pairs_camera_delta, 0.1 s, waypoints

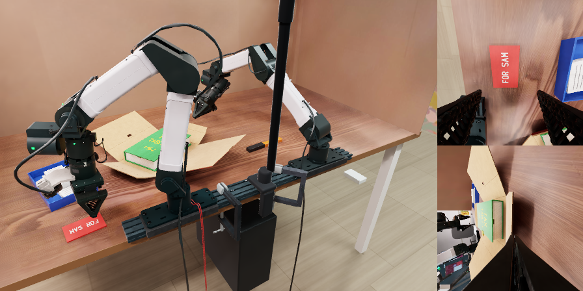R -96 -124 1233, -62 78 -14, 30 40 87, 0. L -331 143 758, -8 88 47, -58 -43 70, 88. Camera 565, 0 -87 -49

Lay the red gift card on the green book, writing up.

R: position x=+2 y=+2 z=+2 rotation rx=+0.4 ry=+0.4 rz=-0.5 | L: position x=+2 y=+5 z=-5 rotation rx=-1.0 ry=-0.5 rz=-1.2 grip=+1
